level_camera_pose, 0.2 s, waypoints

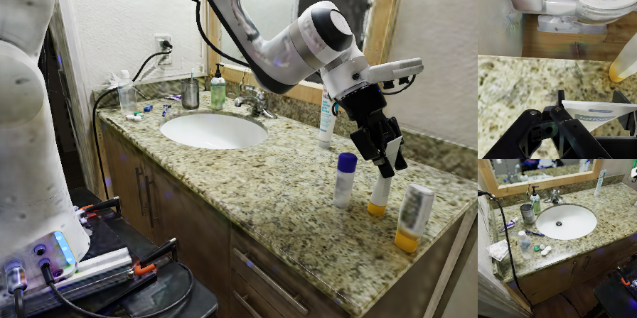R 301 270 529, 40 79 -47, -75 -2 -66, 52. Camera 373, 1 43 90, 100 -2 0
R575567382540579453425498434052

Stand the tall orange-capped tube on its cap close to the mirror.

R575559382540579453425498434012
